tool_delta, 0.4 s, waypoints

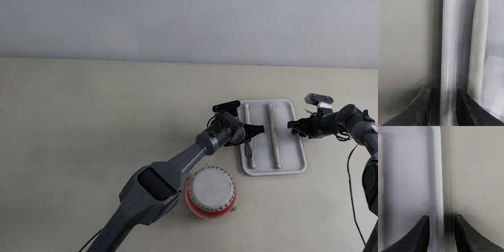R 362 925 483, -28 90 32, 96 28 4, 24. L 168 926 459, 29 91 30, 95 -32 5, 25. Camera 944, 1 88 47, 100 -1 0

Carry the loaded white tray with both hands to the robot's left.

R500498501500499499501 L500500500499500500501
